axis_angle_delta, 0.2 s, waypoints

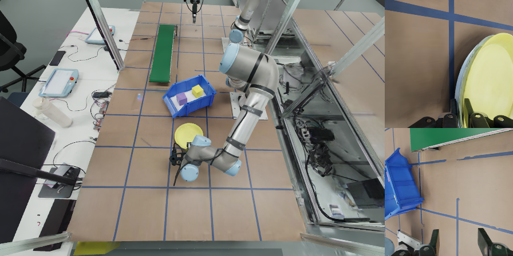R 416 -216 290, 1 65 -76, 0 -76 -65, 50. L 440 731 32, 0 -64 -76, 0 -76 64, 12. Camera 455 1073 917, -4 -48 -88, -100 0 4

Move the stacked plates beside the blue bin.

right position: 0.0 0.0 0.0; gripper: 5.0
left position: 0.0 0.0 -0.4; gripper: 0.0
